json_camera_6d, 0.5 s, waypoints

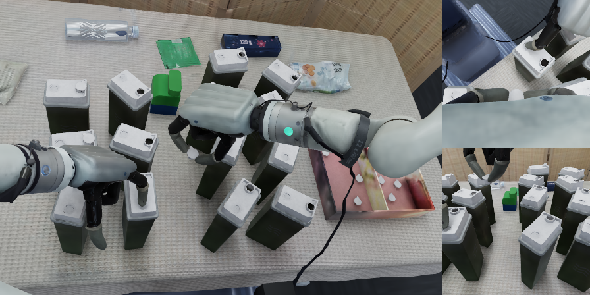R -47 12 686, -48 76 44, -82 -57 8, 16, tips -11 99 114, -29 113 142, -31 81 89, -41 86 70, -56 84 59. L -154 111 647, 23 88 41, 39 -47 79, 94, tips -11 71 140, -2 152 148, 13 80 96, 28 85 79, 41 88 64. Camera 853, 25 -49 -83
{"right": {"position": [-0.047, 0.012, 0.686], "rotation": [-0.312, 0.321, -0.894, -0.821, -0.565, 0.083], "gripper": 0.016, "thumb": [-0.011, 0.099, 0.114], "index": [-0.029, 0.113, 0.142], "middle": [-0.031, 0.081, 0.089], "ring": [-0.041, 0.086, 0.070], "little": [-0.056, 0.084, 0.059]}, "left": {"position": [-0.154, 0.111, 0.647], "rotation": [-0.891, 0.026, 0.453, 0.390, -0.469, 0.792], "gripper": 0.094, "thumb": [-0.011, 0.071, 0.140], "index": [-0.002, 0.152, 0.148], "middle": [0.013, 0.080, 0.096], "ring": [0.028, 0.085, 0.079], "little": [0.041, 0.088, 0.064]}}

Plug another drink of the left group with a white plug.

{"right": {"position": [-0.129, 0.041, 0.692], "rotation": [-0.308, 0.337, -0.890, -0.830, -0.552, 0.078], "gripper": 0.000, "thumb": [-0.012, 0.099, 0.115], "index": [-0.029, 0.114, 0.142], "middle": [-0.031, 0.081, 0.089], "ring": [-0.041, 0.086, 0.070], "little": [-0.056, 0.084, 0.059]}, "left": {"position": [-0.157, 0.112, 0.647], "rotation": [-0.896, 0.022, 0.443, 0.383, -0.466, 0.798], "gripper": 0.094, "thumb": [-0.011, 0.071, 0.140], "index": [-0.002, 0.152, 0.148], "middle": [0.013, 0.080, 0.096], "ring": [0.028, 0.085, 0.079], "little": [0.041, 0.088, 0.063]}}
